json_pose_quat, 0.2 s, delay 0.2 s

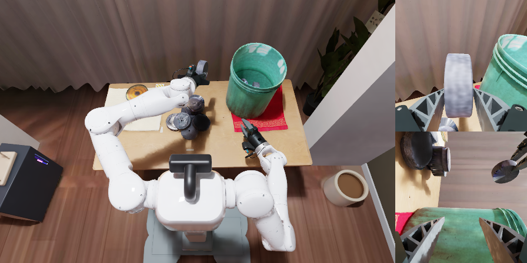R 419 -245 190, 88 47 -7, 6 3 100, 49. L 597 -30 363, 83 -32 -46, -32 -94 7, 33. Camera -191 -34 1238, 47 1 -88, 0 -100 -2
{"right": {"position": [0.419, -0.245, 0.190], "rotation": [0.351, 0.376, 0.628, 0.584], "gripper": 0.049}, "left": {"position": [0.597, -0.030, 0.363], "rotation": [0.115, 0.844, -0.121, 0.509], "gripper": 0.033}}

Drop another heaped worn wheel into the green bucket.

{"right": {"position": [0.419, -0.244, 0.190], "gripper": 0.050}, "left": {"position": [0.598, -0.101, 0.426], "rotation": [0.148, 0.820, -0.167, 0.527], "gripper": 0.000}}
